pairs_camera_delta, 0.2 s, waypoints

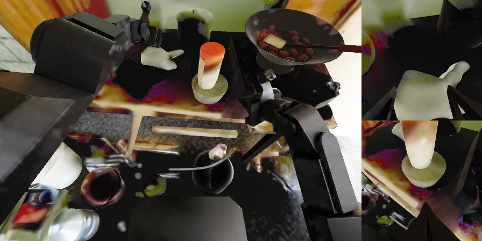R 192 -62 502, -40 -36 84, 88 -42 24, 0. L -124 -348 692, 21 -25 95, 96 24 -15, 72. Base. Camera 532, -1 -50 -87

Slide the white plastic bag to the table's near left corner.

R: position x=-1 y=+0 z=+0 rotation rx=-0.3 ry=-0.2 rz=+0.1 | L: position x=+10 y=+8 z=+10 rotation rx=-0.9 ry=+0.0 rz=+0.6 grip=+1 | base forward=+0 left=+0 turn_left=+0.0
